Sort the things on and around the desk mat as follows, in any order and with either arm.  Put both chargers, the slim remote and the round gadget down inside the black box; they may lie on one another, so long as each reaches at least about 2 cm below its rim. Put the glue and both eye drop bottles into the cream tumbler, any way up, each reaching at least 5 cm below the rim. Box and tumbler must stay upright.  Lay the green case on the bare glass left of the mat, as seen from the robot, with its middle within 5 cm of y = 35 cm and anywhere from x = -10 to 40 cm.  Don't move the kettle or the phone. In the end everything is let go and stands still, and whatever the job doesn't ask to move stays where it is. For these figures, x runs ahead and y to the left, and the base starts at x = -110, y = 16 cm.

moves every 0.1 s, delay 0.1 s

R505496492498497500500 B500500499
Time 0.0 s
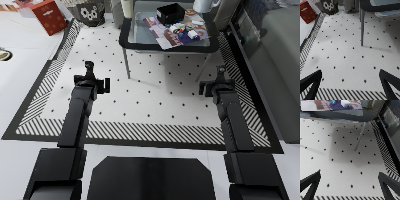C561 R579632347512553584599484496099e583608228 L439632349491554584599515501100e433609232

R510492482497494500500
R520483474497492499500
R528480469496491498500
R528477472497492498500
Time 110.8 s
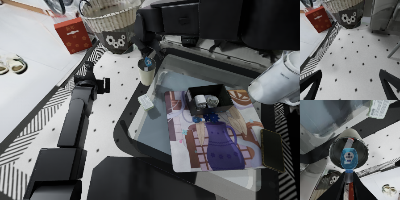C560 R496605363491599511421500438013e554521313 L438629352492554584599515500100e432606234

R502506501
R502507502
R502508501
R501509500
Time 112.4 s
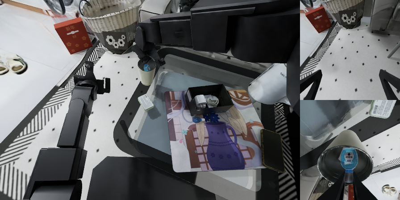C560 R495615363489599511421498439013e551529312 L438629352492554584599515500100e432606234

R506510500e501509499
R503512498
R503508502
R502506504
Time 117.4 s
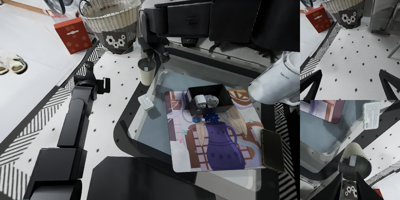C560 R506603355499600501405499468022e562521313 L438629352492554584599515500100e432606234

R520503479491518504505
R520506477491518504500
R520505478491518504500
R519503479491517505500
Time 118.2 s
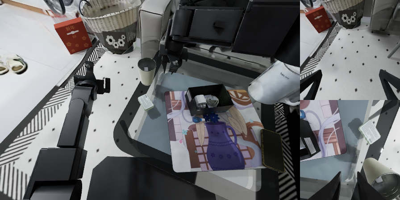C560 R522607340488598484402492520027e581531308 L438629352492554584599515500100e432606234

R520501480493519507500
R520501481493519508500
R519501481494518508500
R520501481494519508500
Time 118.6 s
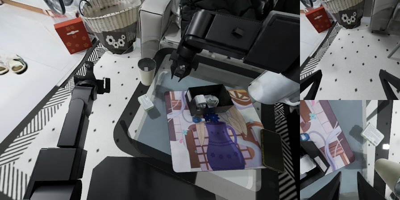C560 R530610333478596481412489546027e593541301 L438629352492554584599515500100e432606234

R519500482494519509500
R520500483495519510500e534533466
R522500484496519509500e533532464
R525499486498520508500
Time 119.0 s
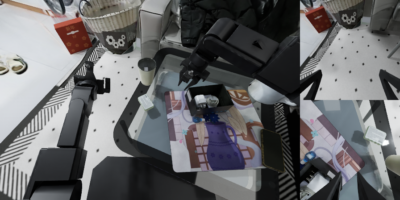C560 R537612326465592481428486568027e603554290 L438629352492554584599515500100e432606234

R522498485497520509500
R529500489498520507500
R529500489498521508500
R528502486498521508500
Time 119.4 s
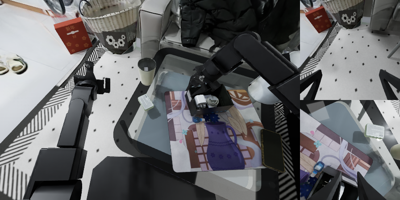C560 R543613319451586489449482584027e614562275 L438629352492554584599515500100e432606234

R528503486498521508500e534501456
R528500487499521507500e539484460
R536501484500518502500
R528507477499517505500
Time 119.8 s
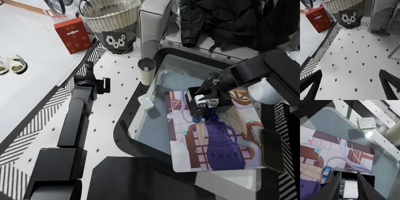C560 R552614316441581504479480595027e624565258 L438629352492554584599515500100e432606234

R521507476499517508500
R525506483501518507500
R527509486502518507500e519491456
R520519487501513504500
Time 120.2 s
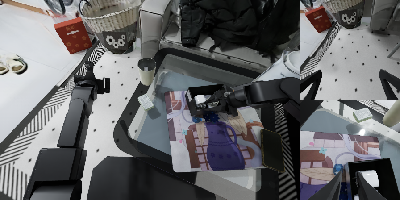C560 R558621308434573520506480598027e630565243 L438629352492554584599515500100e432606234

R515523490500507500500
R509516499501505502500
R511514503501505501500
R509510503501504500500
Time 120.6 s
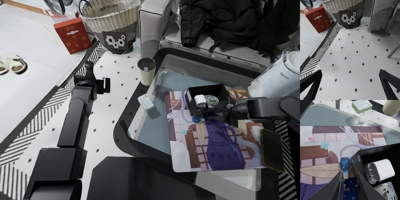C560 R563629304436573523512480597027e632566236 L438629352492554584599515500100e432606234

R505508503
R503507504
R504509504
R503509502
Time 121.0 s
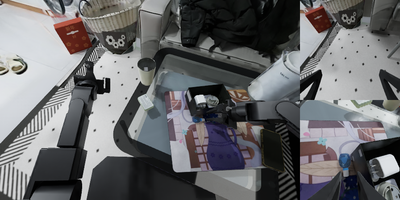C560 R563632305436573525513478597027e631567235 L438629352492554584599515500100e432606234

R503509501
R503508500
R502509499
R501508499
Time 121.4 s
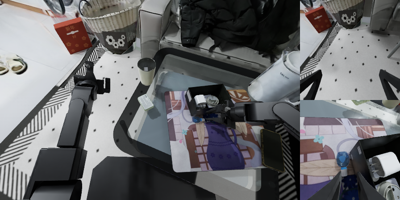C560 R564635306436572526514478596027e630568236 L438629352492554584599515500100e432606234

R501506498
R501504498
R502503498
R502503498
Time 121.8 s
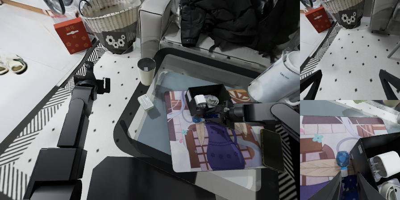C560 R564636306436572526515478596027e630569236 L438629352492554584599515500100e432606234

R502503498
R502503498
R502503498
R501502498
R501502498
R501502498
R501502498
R501502498
R501502498
R501502498
R501501499
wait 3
R499503500
R498506500500501500500
R497508499
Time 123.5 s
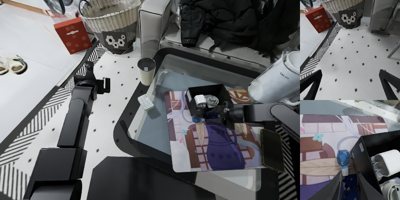C560 R564637306436572527515478596027e629569236 L438629352492554584599515500100e432606234

R496509498499501500500
R496508498
R497507500
R497508500
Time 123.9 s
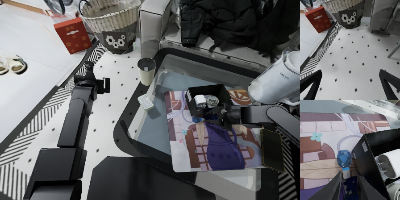C560 R563640305437573527516479596027e628571236 L438629352492554584599515500100e432606234

R497508500
R496507500
R496507500
R497507500
